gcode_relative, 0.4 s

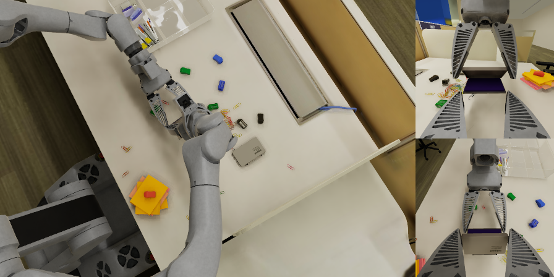R 480 60 107, -6 46 -88, 99 14 0, 109. L 477 80 59, 13 -92 -38, -99 -15 0, 98. Camera 364 -300 1330, 12 21 -97, 88 -48 0

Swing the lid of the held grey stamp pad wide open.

T1 G91 G1 X3.5 Y-24.6 Z12.1 A0.0 B0.0 C0.0 S102.8
T2 G91 G1 X0.0 Y0.0 Z-0.2 A0.0 B0.0 C0.0 S83.5
